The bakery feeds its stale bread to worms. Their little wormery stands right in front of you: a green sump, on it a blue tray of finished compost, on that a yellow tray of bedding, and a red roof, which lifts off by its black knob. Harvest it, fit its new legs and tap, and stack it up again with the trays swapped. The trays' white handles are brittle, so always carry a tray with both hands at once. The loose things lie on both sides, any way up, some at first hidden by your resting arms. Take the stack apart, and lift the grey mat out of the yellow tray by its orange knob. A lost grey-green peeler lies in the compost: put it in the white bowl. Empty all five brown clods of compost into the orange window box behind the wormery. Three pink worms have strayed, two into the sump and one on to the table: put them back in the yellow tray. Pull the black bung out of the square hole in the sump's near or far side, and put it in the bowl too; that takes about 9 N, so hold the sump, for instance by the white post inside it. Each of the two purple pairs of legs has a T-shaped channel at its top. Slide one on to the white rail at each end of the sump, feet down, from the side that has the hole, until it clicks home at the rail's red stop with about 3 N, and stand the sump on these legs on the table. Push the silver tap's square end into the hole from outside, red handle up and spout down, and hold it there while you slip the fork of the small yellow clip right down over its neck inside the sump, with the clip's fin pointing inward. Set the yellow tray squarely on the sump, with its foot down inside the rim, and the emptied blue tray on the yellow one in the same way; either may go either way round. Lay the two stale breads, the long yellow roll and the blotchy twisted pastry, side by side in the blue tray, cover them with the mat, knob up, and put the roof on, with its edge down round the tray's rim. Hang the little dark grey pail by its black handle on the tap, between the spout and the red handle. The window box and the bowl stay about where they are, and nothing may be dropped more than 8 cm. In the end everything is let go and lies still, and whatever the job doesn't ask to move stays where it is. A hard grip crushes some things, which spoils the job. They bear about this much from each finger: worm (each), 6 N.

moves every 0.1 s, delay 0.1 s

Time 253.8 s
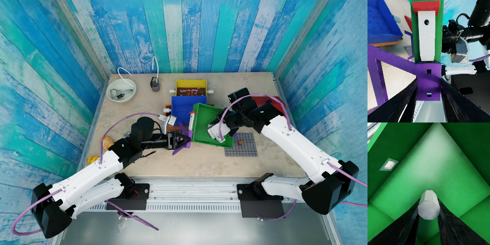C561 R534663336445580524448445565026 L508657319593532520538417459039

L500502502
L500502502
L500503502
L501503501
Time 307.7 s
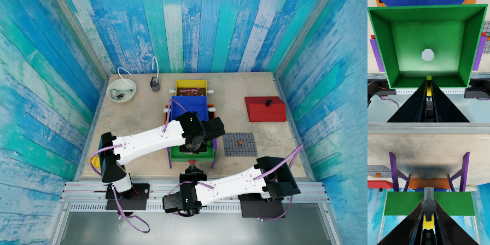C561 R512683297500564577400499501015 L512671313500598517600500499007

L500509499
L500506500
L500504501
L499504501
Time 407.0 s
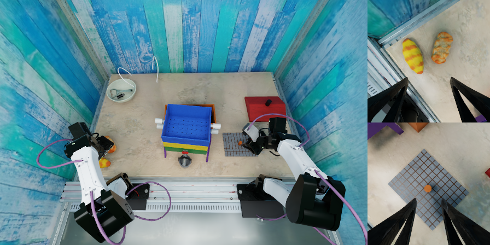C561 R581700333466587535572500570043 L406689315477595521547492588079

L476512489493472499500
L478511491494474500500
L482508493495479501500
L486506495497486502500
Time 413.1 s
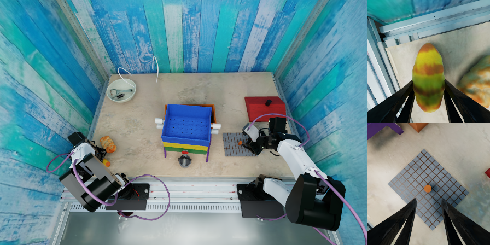C561 R581700333466587535572500570043 L394710311474596507522498598046

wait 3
L500497499
L500494499
L500482499
L500470499
L505457502502506504490
L511451505504513508490
L520450504503520509490
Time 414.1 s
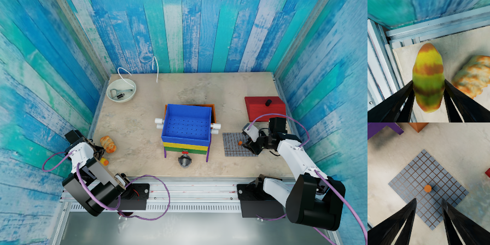C561 R581700333466587535572500570043 L394701312470595512524495597046

L525450504501524508490
L524448503499526508490
L524448502498527508490
L525449501498528508490
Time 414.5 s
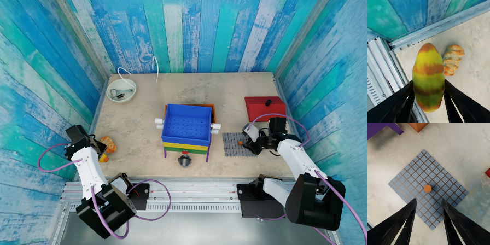C561 R581700333466587535572500570043 L401686315466591524546494588046

L525449500498528509490
L525450500497528509490
L524450500497528509490
L523451499497528509490
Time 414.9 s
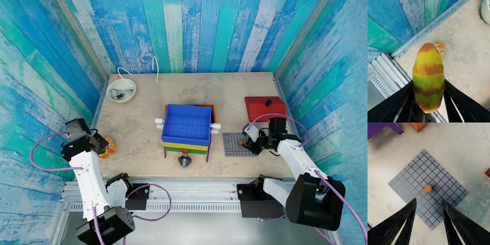C561 R581700333466587535572500570043 L409671317468588535569497572046

L522451498498528509490
L523452498498528510490
L524452499499528509490
L524454499498528509490
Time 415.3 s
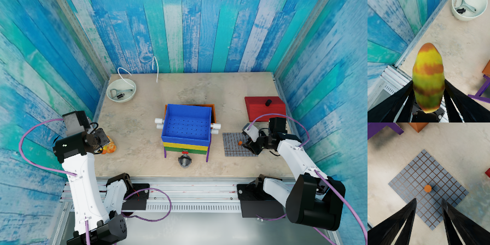C561 R581700333466587535572500570043 L416656319472585545586502551046

L522455499498528509490
L523460500497528509490
L523463501497528509490
L525467500498528508490
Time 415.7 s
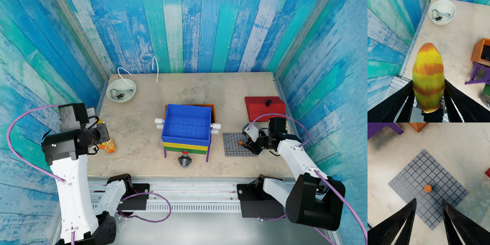C561 R581700333466587535572500570043 L423643321479583552596508526046

L524468500499528508490
L524475500499526507490
L522481500499524506490
L519486500500521505490
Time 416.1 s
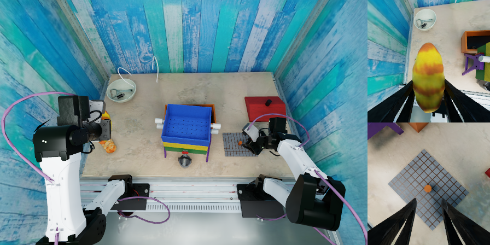C561 R581700333466587535572500570043 L430636322487582556599513503046

L513489499500514504490
L512490500501513503490
L512490500502512502490
L511490501502512502490
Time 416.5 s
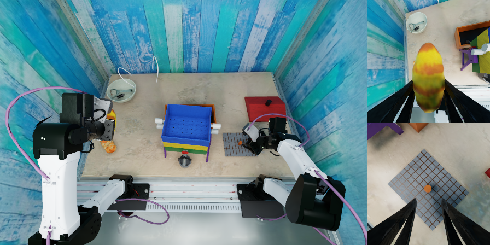C561 R581700333466587535572500570043 L434635323492583556598517489046

L513490501502512502490
L513489502502512502490
L514490501502512502490
L510490501502510501490
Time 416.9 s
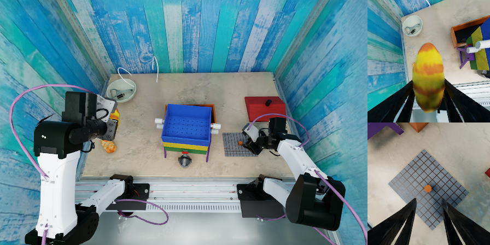C561 R581700333466587535572500570043 L437634324496583556596518480046

L507491499503507501490
L504491499503505501490
L504491499503505500490
L503491499503504500490
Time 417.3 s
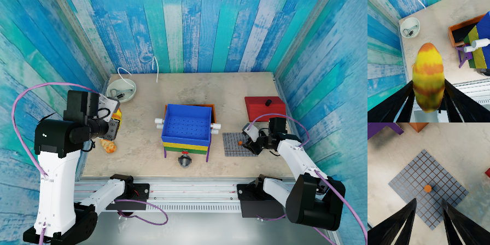C561 R581700333466587535572500570043 L438634324497583556596519477046

L503491499503504500490
L503493499502503500490
L502496499
L502498499
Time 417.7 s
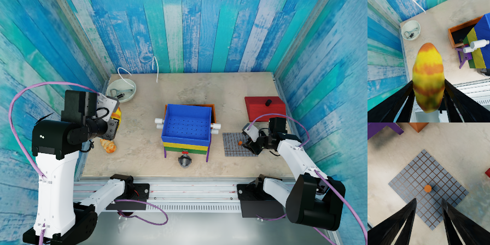C561 R581700333466587535572500570043 L438632324497581558595520476046

L501500499
hold
hold
L511499502500508501490
L521498505500516502490
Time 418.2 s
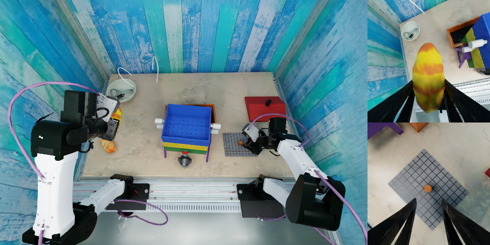C561 R581700333466587535572500570043 L439632324499581558594520474046

L530497508501522503490
L532498511501524504490
L535498512502525504490
L536496515503525504490
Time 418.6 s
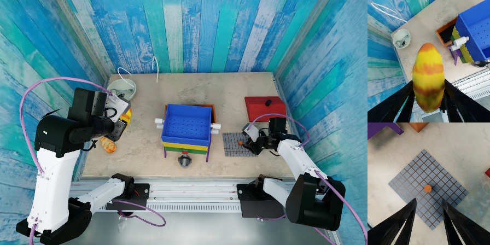C561 R581700333466587535572500570043 L449632325510583555584523450046

L539493517505525504490
L542492519506525503490
L545492521506525503490
L547493522506525503490
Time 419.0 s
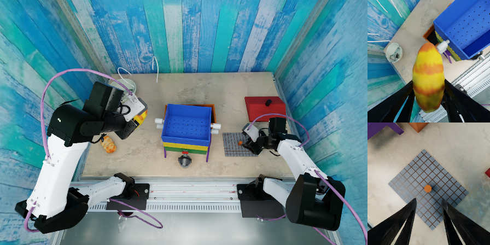C561 R581700333466587535572500570043 L461633328519585549565527429046

L548492521507525503490
L549492521507524502490
L538493517506518501490
L539494518506517501490
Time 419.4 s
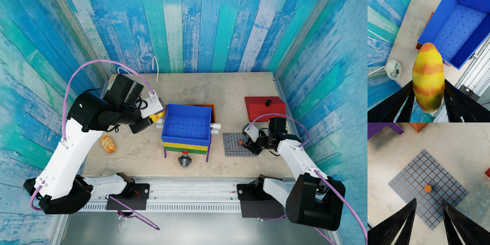C561 R581700333466587535572500570043 L474632332527585545544530415046

L541494517505517502490
L539494516505516501490
L542498517504516502490
L543501517504517503490
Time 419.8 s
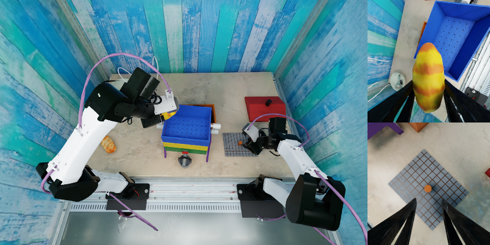C561 R581700333466587535572500570043 L485632335530586541528533410047

L542500516504516502490
L542508516503516503490
L541514515503516504490
L540515515503516503490
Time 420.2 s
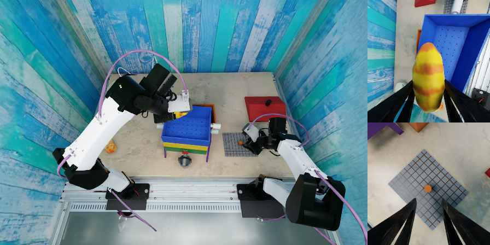C561 R581700333466587535572500570043 L496635338531588536510534407046

L539520515501516504490
L535520514501514504490
L529516512501512503490
L521516508501508501490
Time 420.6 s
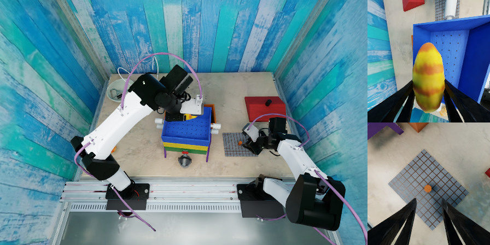C561 R581700333466587535572500570043 L505643341529591529493533406046

L513515507502504499490
L510512506502502498490
L507515504
L507511503502501497490
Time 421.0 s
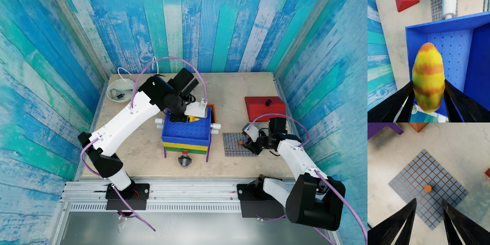C561 R581700333466587535572500570043 L507647342528592528490532406047

L506509502502501497490
L505505502503500496490
L505502502503500495490
L504503501503500495490
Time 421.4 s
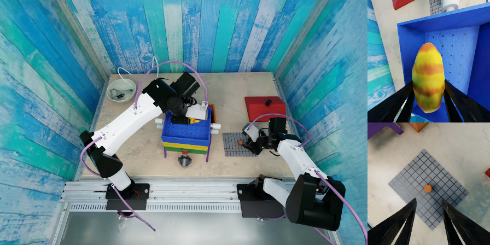C561 R581700333466587535572500570043 L508651342528592528489532406047

L504501501503500496490
L504502501503500496490
L504503502502500496490
L503502501502500497490
